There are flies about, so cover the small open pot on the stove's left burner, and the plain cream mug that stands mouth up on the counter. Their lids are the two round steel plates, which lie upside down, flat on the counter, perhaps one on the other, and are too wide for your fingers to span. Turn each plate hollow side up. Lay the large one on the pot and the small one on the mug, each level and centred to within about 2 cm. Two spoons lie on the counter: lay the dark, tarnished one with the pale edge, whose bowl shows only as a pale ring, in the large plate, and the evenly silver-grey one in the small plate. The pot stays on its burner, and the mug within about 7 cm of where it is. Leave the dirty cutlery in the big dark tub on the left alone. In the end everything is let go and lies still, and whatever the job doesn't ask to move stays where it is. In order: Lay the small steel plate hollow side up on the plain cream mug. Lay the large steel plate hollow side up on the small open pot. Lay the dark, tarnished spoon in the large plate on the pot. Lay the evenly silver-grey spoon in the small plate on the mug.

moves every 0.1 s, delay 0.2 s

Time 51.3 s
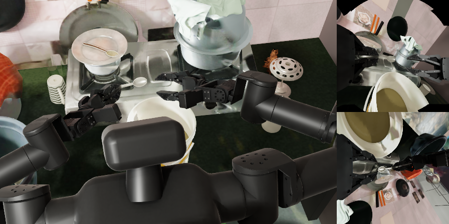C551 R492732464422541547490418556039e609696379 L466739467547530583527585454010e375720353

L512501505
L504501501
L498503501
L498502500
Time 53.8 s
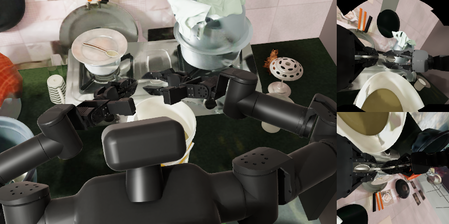C551 R481738472421541546490417555010e600703389 L472737470549531582523586454010e379720360

R499499500500500500491
R499499500500500500491
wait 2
L500500500500500500526
L500500500500500500526
L500500500500500500522
L500500500500500500509
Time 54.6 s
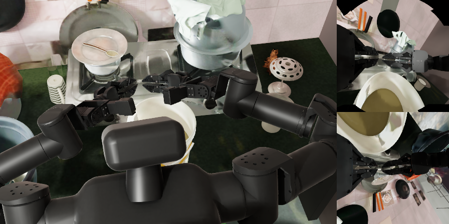C551 R481738473421541546490417555010e600703389 L472737470549531582523586454026e379720360

L498498496
L495496492
R513500500497505502491 L488492480500500500506
R527500501493510503491 L483487471500500499506
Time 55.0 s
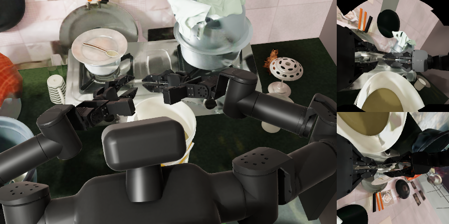C551 R481738473421541546490417556010e601703388 L471737468549531581523586454034e377719357

R549503502488517504491 L477480461
R562505502486522505491 L474476455
R568509503485524505491 L479479465
R566512502485524507491 L487484476
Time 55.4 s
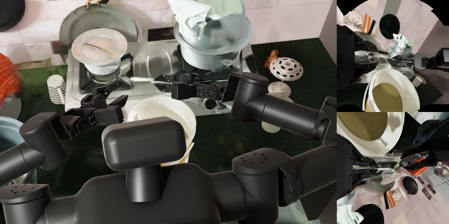C551 R498738474431544557510428568010e607698381 L462730453549531581524585453039e369714347

R567514503487525508491 L495491488
R567516502487525508491 L499496496
R567517502487525508491
R567516504488525509491 L501498500
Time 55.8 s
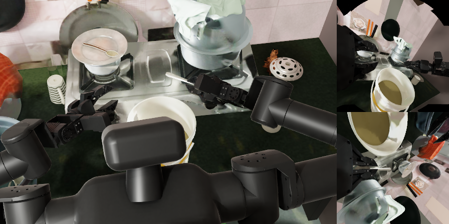C551 R525744475448550569545447572010e615690369 L458727448549531581524585453039e364708339

R568517505489526510491 L501498500
R569519505489527510491 L501498500
R568521505489527511491 L501498500
R568521506491527511491 L501498500
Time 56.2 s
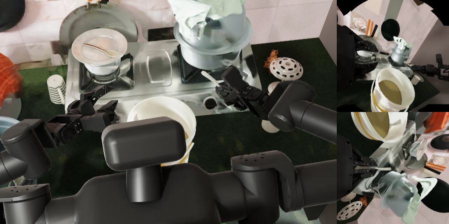C551 R552750476467556576576468556010e618683362 L458727448549531581524585453039e364708339

R568523506492527512491e501490496 L501498500
R567525505492527512491e500493499
R566532506493525510491
R562534509494522509491
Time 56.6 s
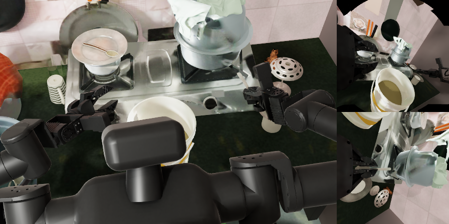C551 R578758479486561578596490524010e618682359 L458727448549531581524585453039e364708339

R550537510496513505491
R539538511499505502491
R522534505
R511528500
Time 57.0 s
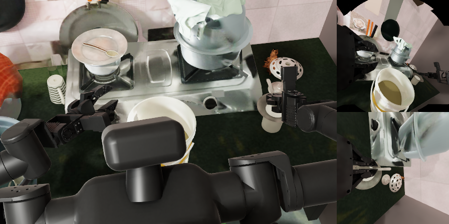C551 R598772483496564577600500505010e618686362 L459727448549531581524585453039e364708339

R502518500
R502512499
R502503500500500499514
R502498499500500499513
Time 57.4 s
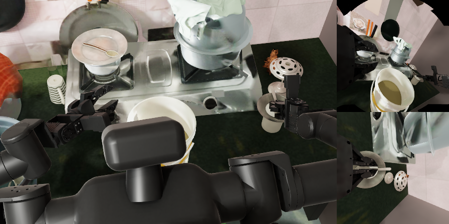C551 R600780483496564577600500504010e617690364 L459727448549531581524585454039e364708339

R502498500500500500510
R502498500
hold
R502499500
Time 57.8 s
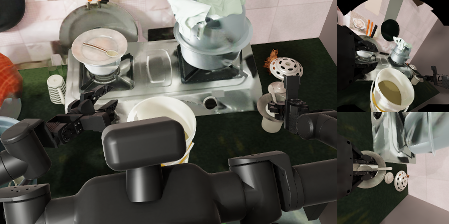C551 R600780483496564576600500505021e617690364 L459726448549531581524585454039e364708339

hold
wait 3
R501495497
R501491494
R500481484500500499539
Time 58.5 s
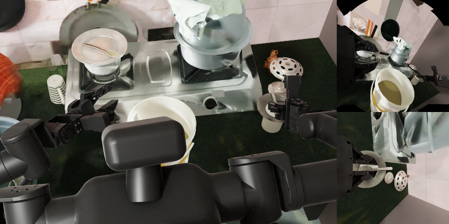C551 R601779483496564576600500504021e617688363 L459726448549531581524585454039e364708339

R500473475500500499539
R502466464500500500529
R502463455499500500511
R502472462
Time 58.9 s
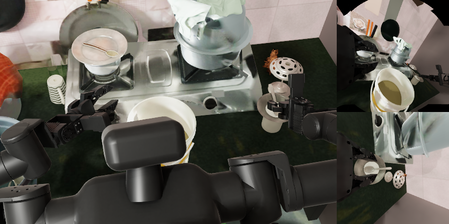C551 R601768474497564577600501504057e618678356 L459726448549531581524585454039e364708339

R501482473
R499493486
R500498495
hold
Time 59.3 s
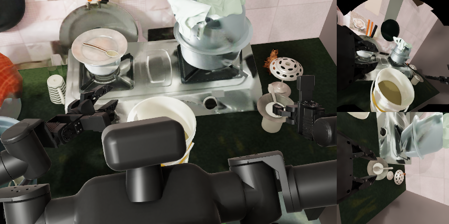C551 R602759462497564576600500504059e618665348 L459726448549531581524585454040e364708339

hold
hold
hold
hold
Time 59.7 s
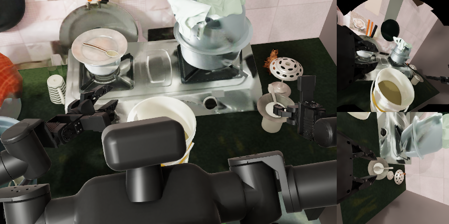C551 R602759462497564576600500504059e618664347 L459726448549531581524585454040e364708339

hold
hold
hold
hold
